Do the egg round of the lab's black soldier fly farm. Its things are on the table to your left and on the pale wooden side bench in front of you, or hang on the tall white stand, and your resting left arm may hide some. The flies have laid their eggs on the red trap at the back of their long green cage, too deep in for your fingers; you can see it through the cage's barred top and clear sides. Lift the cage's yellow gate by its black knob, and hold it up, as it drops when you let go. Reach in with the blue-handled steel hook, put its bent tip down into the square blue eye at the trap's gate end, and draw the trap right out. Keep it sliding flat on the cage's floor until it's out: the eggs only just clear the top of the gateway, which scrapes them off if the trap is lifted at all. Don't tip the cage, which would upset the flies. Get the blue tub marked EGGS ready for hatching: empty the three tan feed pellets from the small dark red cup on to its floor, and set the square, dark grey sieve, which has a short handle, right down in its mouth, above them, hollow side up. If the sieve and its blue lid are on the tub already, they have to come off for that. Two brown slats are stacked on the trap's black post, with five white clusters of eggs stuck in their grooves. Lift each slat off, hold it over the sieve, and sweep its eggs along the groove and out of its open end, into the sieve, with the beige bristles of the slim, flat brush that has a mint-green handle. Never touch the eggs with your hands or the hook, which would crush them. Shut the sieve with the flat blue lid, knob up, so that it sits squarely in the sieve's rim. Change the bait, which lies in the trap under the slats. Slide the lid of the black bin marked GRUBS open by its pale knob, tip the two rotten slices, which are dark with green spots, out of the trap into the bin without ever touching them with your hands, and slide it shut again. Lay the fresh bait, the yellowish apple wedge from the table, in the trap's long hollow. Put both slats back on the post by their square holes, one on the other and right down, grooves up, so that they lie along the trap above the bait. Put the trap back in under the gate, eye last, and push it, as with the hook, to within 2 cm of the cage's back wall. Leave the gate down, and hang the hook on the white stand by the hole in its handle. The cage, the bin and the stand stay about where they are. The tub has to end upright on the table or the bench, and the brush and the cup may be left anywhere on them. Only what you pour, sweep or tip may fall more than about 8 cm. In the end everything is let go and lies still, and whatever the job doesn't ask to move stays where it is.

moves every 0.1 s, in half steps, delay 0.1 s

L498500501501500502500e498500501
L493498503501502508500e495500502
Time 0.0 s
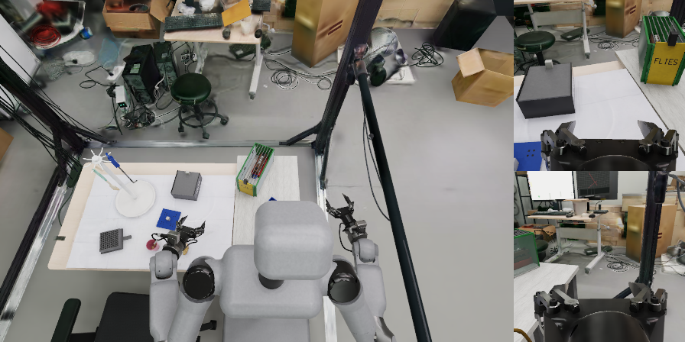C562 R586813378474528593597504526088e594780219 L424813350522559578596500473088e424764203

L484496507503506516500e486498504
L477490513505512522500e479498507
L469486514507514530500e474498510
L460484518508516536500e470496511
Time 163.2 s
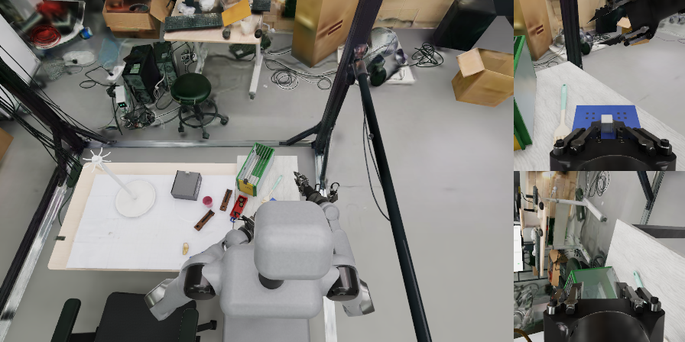C562 R539805402465544582517590459044e590802260 L516825364557551564575499434016e403793259

L500500500500500500517
L500500500500500500517
L500500500500500500514
L500500500500500500505
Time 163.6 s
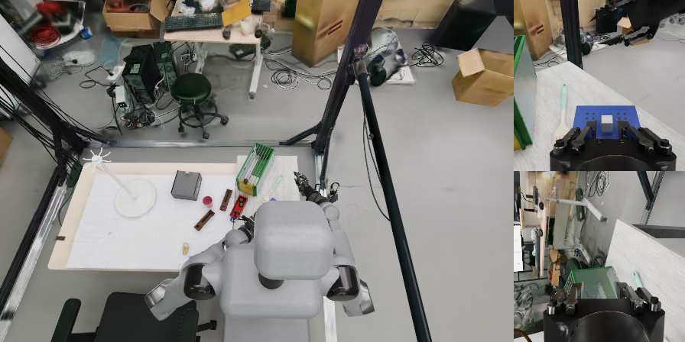C562 R539805402465544582517590459044e590802260 L516825364557551564575499434031e403793259

hold
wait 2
L495478494
L490456487
L477434488501502502500
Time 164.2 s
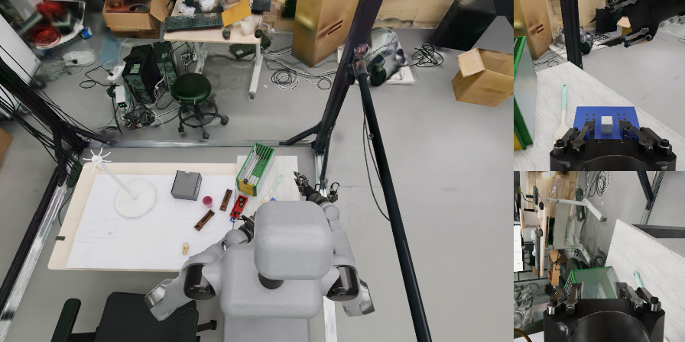C562 R539805402465544582517590459044e590802260 L515821363557551564575499434032e401791261

L464428492500504504500e440460538
L451438509500508509500e409432581
L445454523502512514500
L442462531505512515500
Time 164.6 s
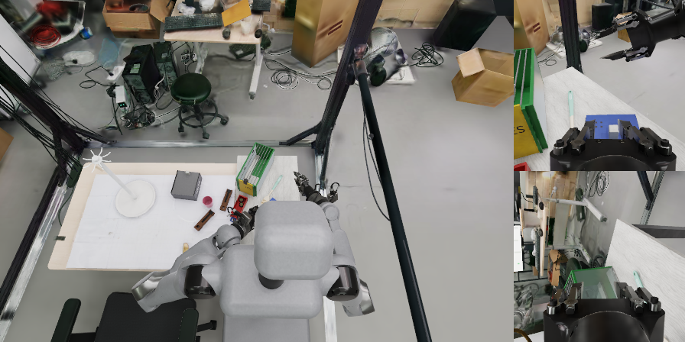C562 R539805402465544582517590459044e590802260 L508811363558555560573500431032e391783268

L442464531503510516500
L441466529503510516500e435398556
L445468529504510514500
L464478518501506508500
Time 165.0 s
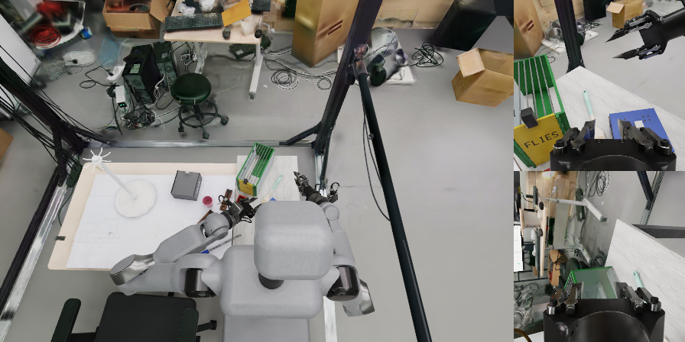C562 R539805402465544582517590459044e590802260 L496804368557561556566508425032e377765280

L467484519501504508500e474440520
L469488514500506509500e473432523
L466488517501504508500
L476488511501502506500
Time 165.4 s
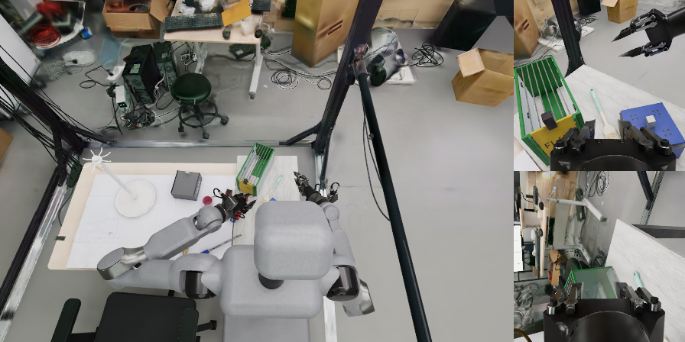C562 R539805402465544582517590459044e590802260 L490801371556563554563511423032e372754283

L480492509
L484492507500502504500e488456512
L485496507e488454512
L484496507502502504500
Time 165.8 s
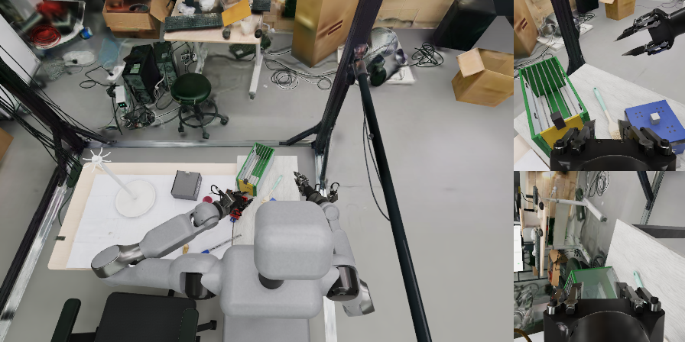C562 R539805402465544582517590459044e590802260 L487799373555565553561512422032e370748285

L485498507499502503500
L484496507500502504500
L488496508
L493498503e495480504
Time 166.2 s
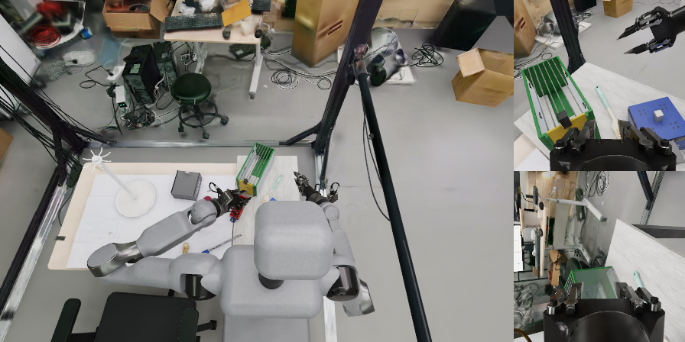C562 R539805402465544582517590459044e590802260 L485798374555565552560513421032e369744285

L496502502e495482504
L496502500
hold
L496502502
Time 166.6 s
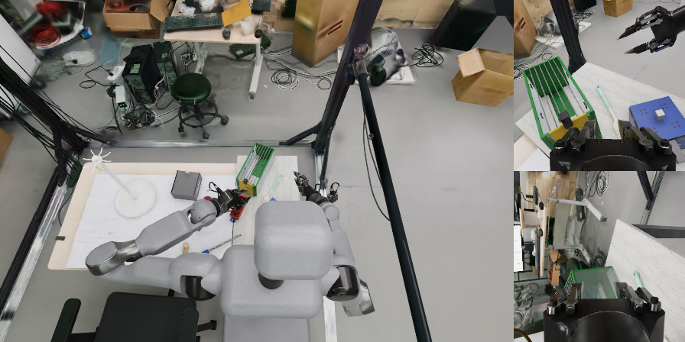C562 R539805402465544582517590459044e590802260 L485798374555566552560513421032e369742286

hold
hold
hold
hold
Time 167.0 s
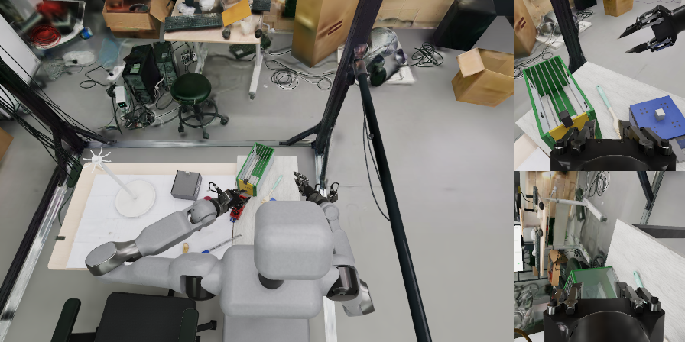C562 R539805402465544582517590459044e590802260 L485799374554566552560513421032e369742286

L498498505e500498500
L495496518504502500500e501500502
L492492535508506499500e501500506
L486490552511508500500e502500510
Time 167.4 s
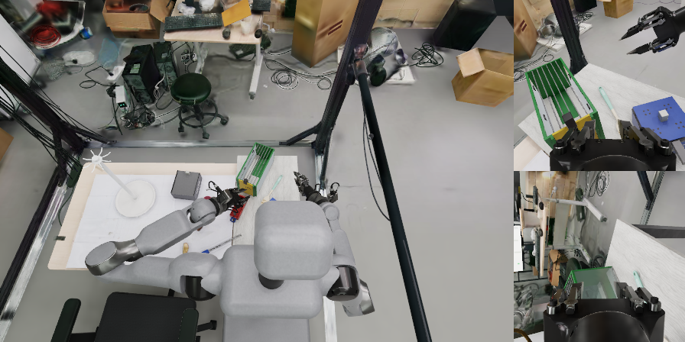C562 R539805402465544582517590459044e590802260 L485798377556564553558515420032e369742287

L477488570512508503500e503500516
L471486577515512504500e505502520
L465486582517516508500e505502520
L452492583517518512500e504500523
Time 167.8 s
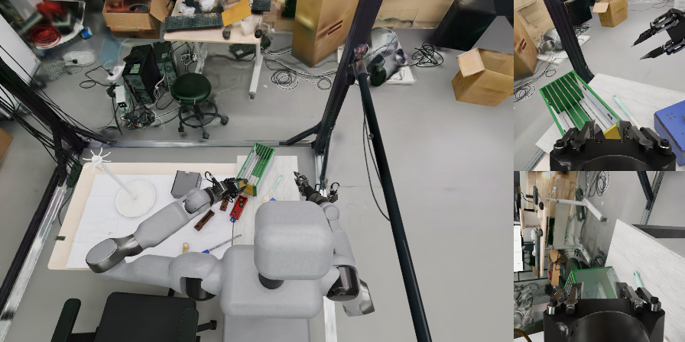C562 R539805402465544582517590459044e590802260 L479795391559560554549526417032e369741289

L440494582516518515500e504498524
L424502579512520521500e504496524
L410510572508520527500e505496526
L394516566506520532500e505494526
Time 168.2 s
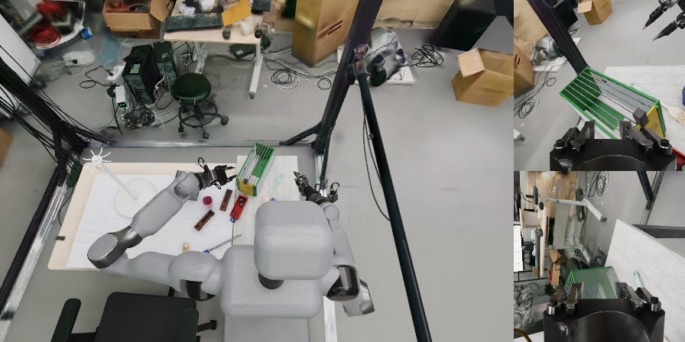C562 R539805402465544582517590459044e590802260 L465796405558565550530540413032e370740294

L380520554502518534500e505492526
L365524546497514537500e504490524
L355524535491512539500e505488526
L353520525489510538500e504488524
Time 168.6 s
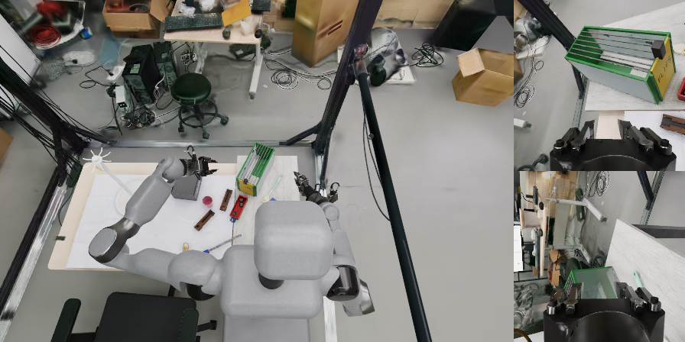C562 R539805402465544582517590459044e590802260 L438801413544580541507543410032e371739298

L354514513488506536500e505488522
L361510504486502533500e504490518
L378506496486502528500e504490518
L398502493487500524500e505492515
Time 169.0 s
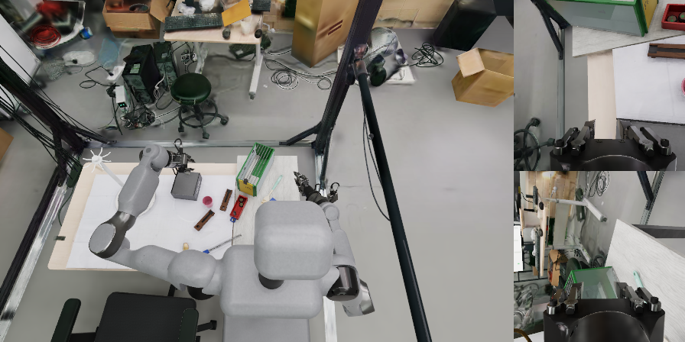C562 R539805402465544582517590459044e590802260 L410803413524592531493534406032e371736302

L424500493488498517500e504494514
L459498497493500510500e502498510
L487500499e502500504
hold
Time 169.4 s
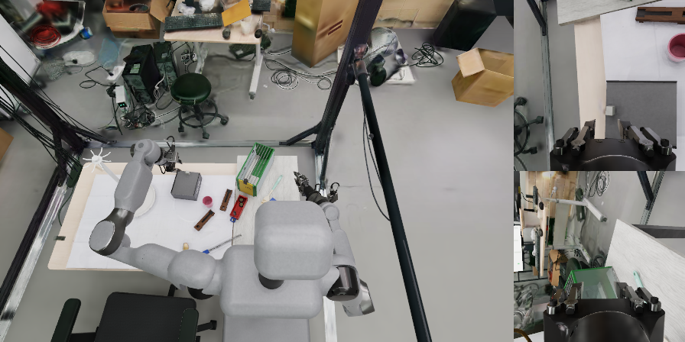C562 R539805402465544582517590459044e590802260 L399803412516595526491528404032e372735303

L504500500
L504500500
L504500500
hold
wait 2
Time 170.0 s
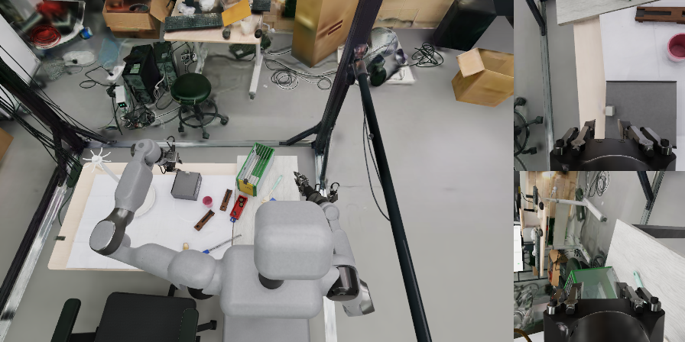C562 R539805402465544582517590459044e590802260 L399803412516595526491528404032e372736304

hold
L501510502
L502520504
L503542507
L503558507
L502566505
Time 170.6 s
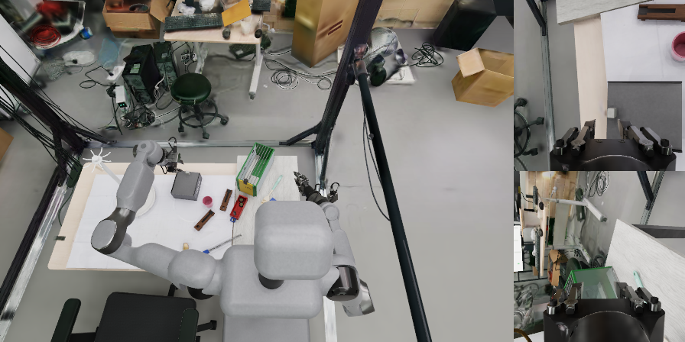C562 R539805402465544582517590459044e590802260 L400810414517595527491529405032e373737305

L502564505
L500554504
L502544504
L500534504e503500507
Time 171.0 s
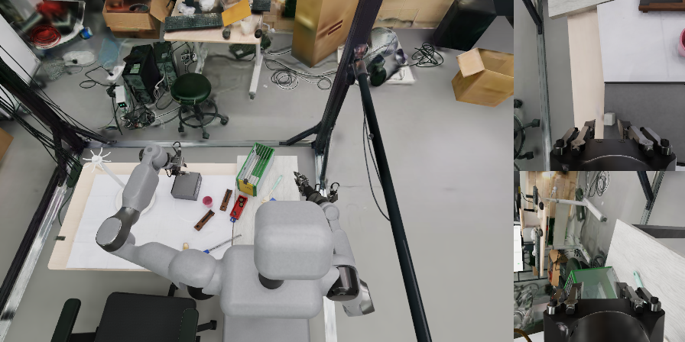C562 R539805402465544582517590459044e590802260 L401820416517595527491528405032e374740307

L501530502e503498507
L498522501
L499516503
L498510490
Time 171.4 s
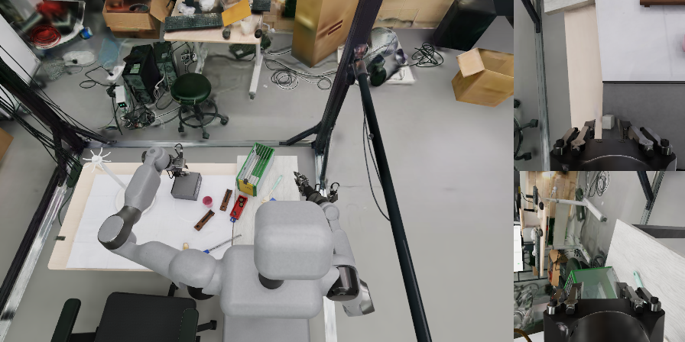C562 R539805402465544582517590459044e590802260 L402824416517595526491528405032e374740307

L495506478
L491502460
L489502448
L490504439
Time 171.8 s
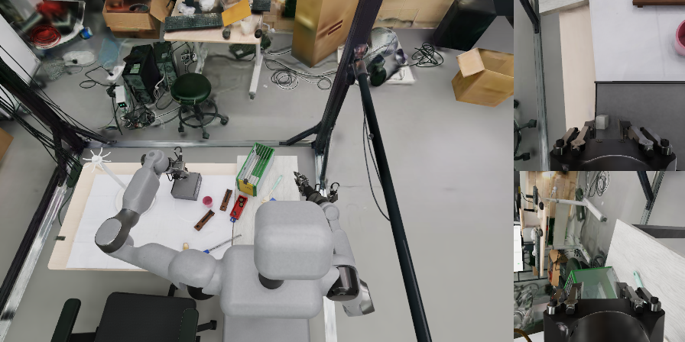C562 R539805402465544582517590459044e590802260 L401824410517595527491528405032e372738302

L490504439
L492504438
L492504438
L492504438
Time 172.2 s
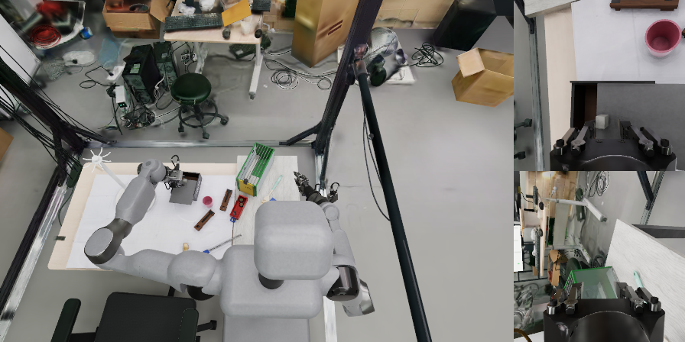C562 R539805402465544582517590459044e590802260 L399824399517595527491529405032e369734293

L492504438
L493504450
L494504463
L496504476
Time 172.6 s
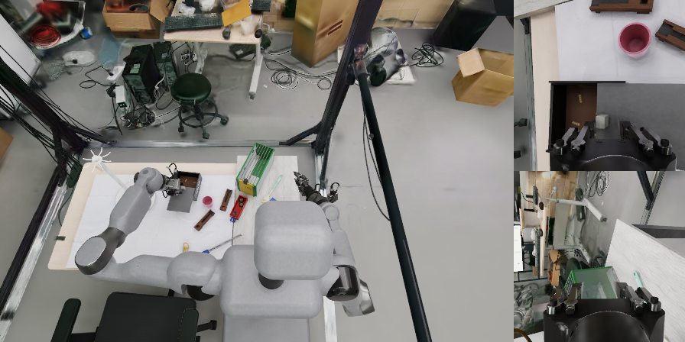C562 R539805402465544582517590459044e590802260 L398824390516595527491529405032e367729285

L496504482
L497500493
L498494501
L496450500
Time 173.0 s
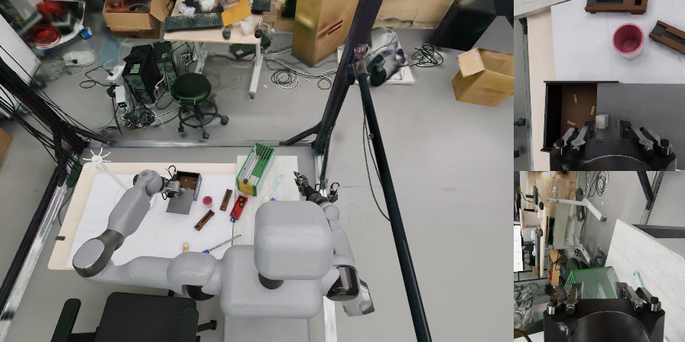C562 R539805402465544582517590459044e590802260 L398824388516595526491528404032e367728283

L493406499
L490394502504498498538
L495410502504498498538
L496452502500498500528
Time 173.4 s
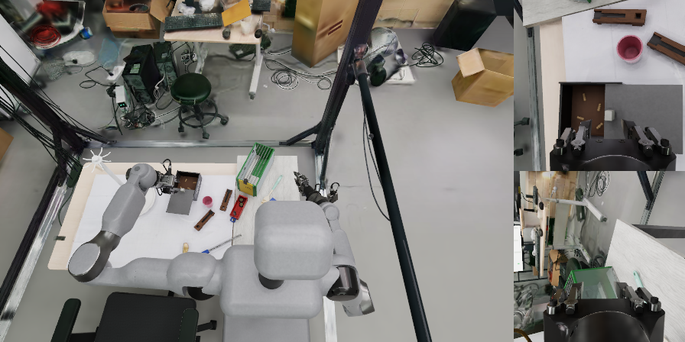C562 R539805402465544582517590459044e590802260 L397807388517595526491528404060e366726281

L499482503501498502510
L500500500
hold
hold
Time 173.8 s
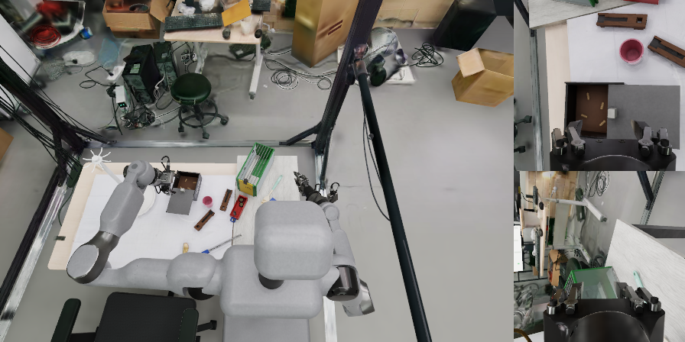C562 R539805402465544582517590459044e590802260 L397804388516595526492528404069e366725280

hold
L503504501501500497500e499500498
L516512502503502497500e500502500
L538522501503506492500e501504502
L561534499504508489500e500508504
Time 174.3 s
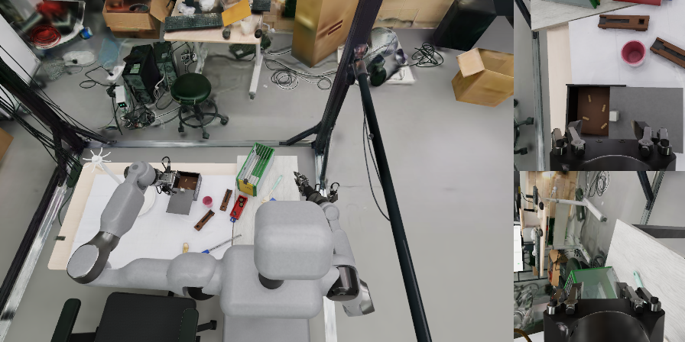C562 R539805402465544582517590459044e590802260 L400806389519594528491530405069e366726281

L581544499504510485500e501512506
L601552490506510480500e501516506
L613554484506510475500e502518504
L628556473505508472500e501520502
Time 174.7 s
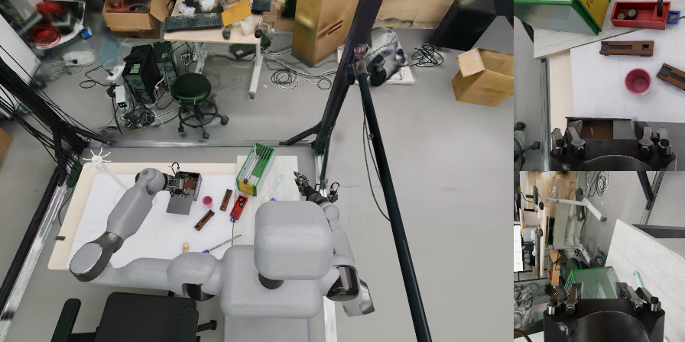C562 R539805402465544582517590459044e590802260 L419815389533589532490537408069e366728281

L636550467507506466500e503524501
L643544457505504463500e502526495
L642538449503498459500e503530492
L640524445503492457500e503530488
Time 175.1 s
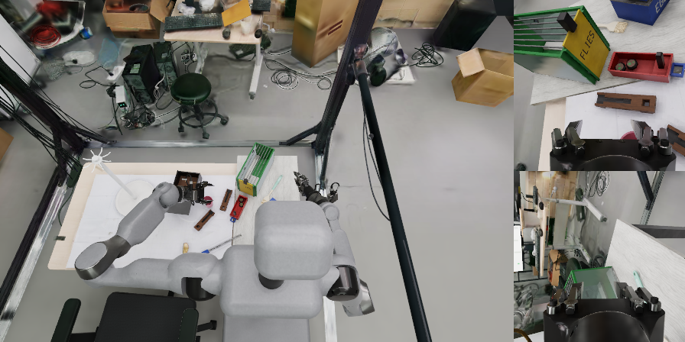C562 R539805402465544582517590459044e590802260 L446823383555575536500544410069e367733281

L629514440502486455500e503530481
L616502441499482454500e503530477
L596496441495476454500e505528472
L575490448494470457500e505524467
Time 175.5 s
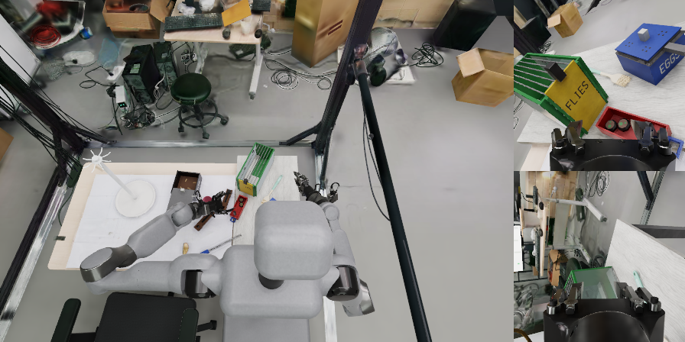C562 R539805402465544582517590459044e590802260 L469823374570554546526541413069e368739276

L555488451493466459500e505520463
L535486456490462463500e504516461
L512490459487458466500e505512458
L496494462487458471500e504508456
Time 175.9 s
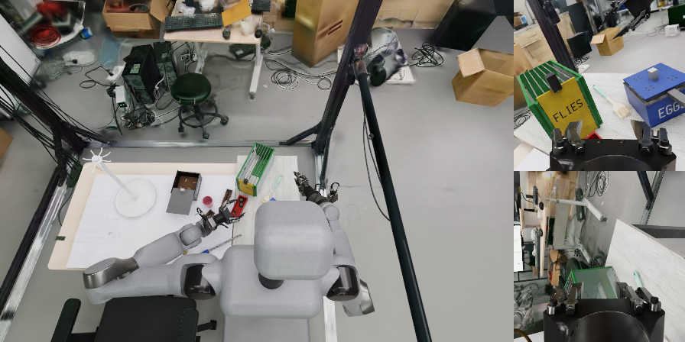C562 R539805402465544582517590459044e590802260 L476820367567538564559526423069e368742269

L481500463484458474500e505504458
L471504465484458479500e505500458
L465508466485460482500e505496463
L463510466485466487500e505494467
